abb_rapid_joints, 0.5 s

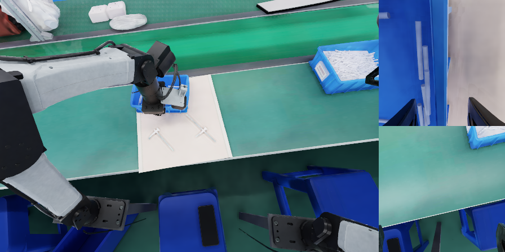R joints -12 78 98 -83 -6 -10, 281 -353 300, 45 1 -89, -1 -100 -1, 98. L joints -27 111 78 -51 -5 59, 345 153 44, 14 3 -99, -99 -7 -14, 45. Camera 49 -4 556, 41 8 -91, 9 -100 -5
T_ROB_R: MoveAbsJ [-12.0,78.1,97.7,-83.4,-5.9,-10.3], vmax, fine, tool0;
T_ROB_R: g_MoveTo 98.2;
T_ROB_L: MoveAbsJ [-26.6,110.5,77.8,-50.8,-4.9,59.5], vmax, fine, tool0;
T_ROB_L: g_MoveTo 45.4;

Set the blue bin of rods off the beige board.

T_ROB_L: MoveAbsJ [-26.3,111.2,77.2,-49.3,-4.7,59.6], vmax, fine, tool0;
T_ROB_L: g_MoveTo 44.7;
